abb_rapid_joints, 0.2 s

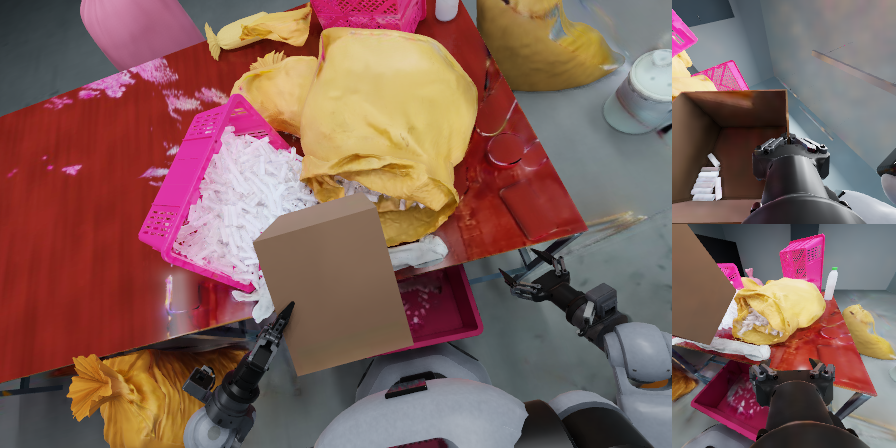R joints -116 72 70 136 25 -32 -38, 304 -316 152, 79 25 -56, 29 -96 -3, 90. L joints 139 -44 -78 -140 -114 18 45, 280 158 445, 59 -75 30, -52 -7 85, 5. Camera 158 -30 1056, 37 12 -92, -22 -95 -21
T_ROB_R: MoveAbsJ [-116.1,72.0,70.0,135.7,24.6,-31.8,-38.1], vmax, fine, tool0;
T_ROB_R: g_MoveTo 89.8;
T_ROB_L: MoveAbsJ [138.8,-43.7,-78.0,-140.2,-113.5,18.0,44.5], vmax, fine, tool0;
T_ROB_L: g_MoveTo 5.3;

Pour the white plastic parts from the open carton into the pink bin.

T_ROB_L: MoveAbsJ [137.6,-41.3,-76.4,-140.4,-115.4,17.9,44.0], vmax, fine, tool0;
T_ROB_L: g_MoveTo 0.2;
